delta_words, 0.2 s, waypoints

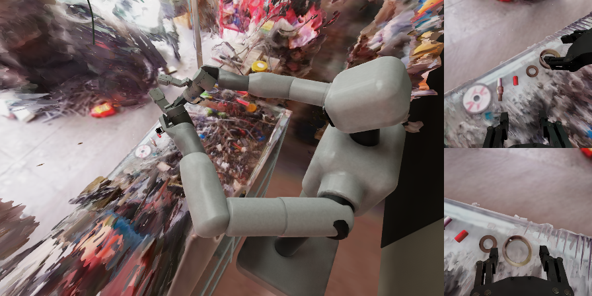R -236 798 800, -65 75 10, 14 0 99, 59. L -226 727 637, -39 74 54, 81 0 59, 42. Camera 865, 0 80 59, 100 0 0

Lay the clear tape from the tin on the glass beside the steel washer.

R right 64 up 68 near 13 tipaway 0 open 1 L right 0 tipaway 0 open 2
